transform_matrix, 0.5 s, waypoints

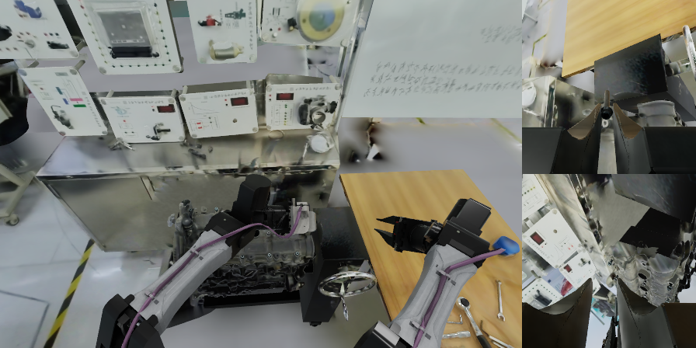R 315 -369 294, 72 8 -69, -69 23 -69, 23. L 349 -174 302, 15 -94 -31, -83 5 -55, 10. Camera -50 -34 888, 70 -4 -72, -7 -100 -1
right matrix: -0.108 -0.688 0.717 0.315 -0.969 0.233 0.077 -0.369 -0.221 -0.687 -0.693 0.294; gripper: 0.023
left matrix: -0.535 -0.832 0.148 0.349 -0.338 0.050 -0.940 -0.174 0.774 -0.553 -0.308 0.302; gripper: 0.010

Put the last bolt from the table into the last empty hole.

right matrix: -0.080 -0.683 0.726 0.315 -0.973 0.212 0.092 -0.370 -0.217 -0.699 -0.681 0.298; gripper: 0.024
left matrix: 0.010 -0.867 0.498 0.364 -0.591 -0.407 -0.696 -0.059 0.807 -0.288 -0.516 0.288; gripper: 0.000
